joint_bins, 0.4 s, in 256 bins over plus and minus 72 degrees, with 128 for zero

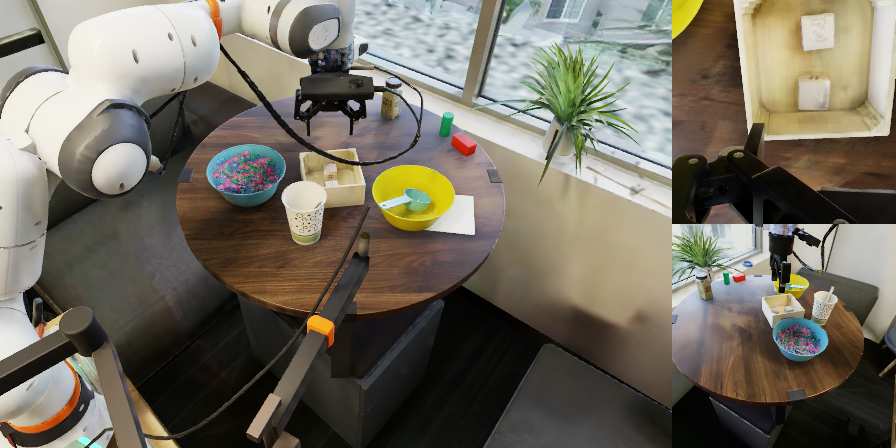R joints -2 28 6 -73 -2 101 -46, 700 34 134, 0 0 -100, -75 66 0, 84. Camera 104 -579 755, 49 48 -73, 71 -70 1

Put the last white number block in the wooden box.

128 128 128 128 128 128 128 254
